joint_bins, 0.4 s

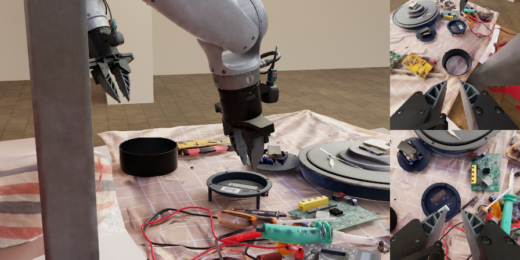R joints -84 -59 41 -80 56 46 -23, 303 -138 89, 19 11 -98, 32 -94 -4, 27. L joints 94 -23 -9 -102 -31 -2 16, 105 184 131, 35 -43 -83, -78 -62 0, 24. Camera 40 -1045 431, 17 94 -29, 98 -18 0

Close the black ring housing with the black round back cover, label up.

136 131 118 131 135 125 124 86 128 132 130 128 134 122 125 74
